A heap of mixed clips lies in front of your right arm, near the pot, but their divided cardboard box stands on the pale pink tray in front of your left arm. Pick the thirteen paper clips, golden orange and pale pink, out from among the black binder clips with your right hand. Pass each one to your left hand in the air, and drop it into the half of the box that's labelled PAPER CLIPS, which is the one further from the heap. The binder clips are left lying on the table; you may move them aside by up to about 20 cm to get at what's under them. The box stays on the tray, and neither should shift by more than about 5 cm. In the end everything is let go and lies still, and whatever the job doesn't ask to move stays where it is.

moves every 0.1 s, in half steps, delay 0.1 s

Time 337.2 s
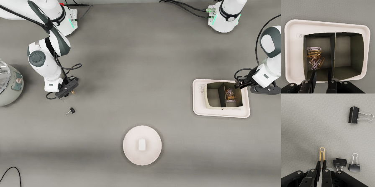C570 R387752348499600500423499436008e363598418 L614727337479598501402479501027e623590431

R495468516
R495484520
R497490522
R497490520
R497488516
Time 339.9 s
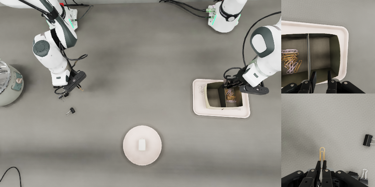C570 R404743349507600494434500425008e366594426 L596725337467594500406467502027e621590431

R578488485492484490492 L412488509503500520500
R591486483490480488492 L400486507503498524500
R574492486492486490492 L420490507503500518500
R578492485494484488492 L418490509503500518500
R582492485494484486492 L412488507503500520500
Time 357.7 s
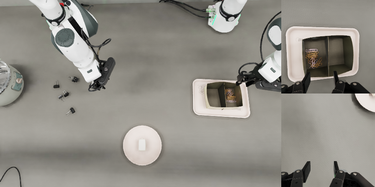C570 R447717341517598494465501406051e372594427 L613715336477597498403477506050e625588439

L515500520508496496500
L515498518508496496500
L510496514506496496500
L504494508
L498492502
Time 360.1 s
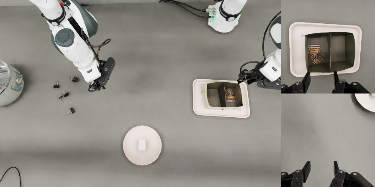C570 R447716341517598494465500406051e372594427 L615714338479598500402479503050e625588440

done
